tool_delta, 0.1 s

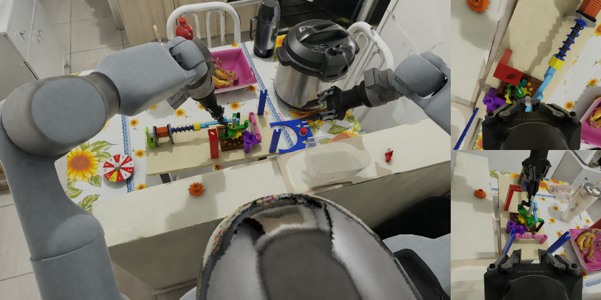R 224 675 543, -69 69 21, -3 -32 95, 30. L -17 743 571, 24 95 18, -59 0 81, 11. Camera 1019, 0 85 53, 100 0 0

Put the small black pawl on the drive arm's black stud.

R500500500500500500501 L502497504500500500489
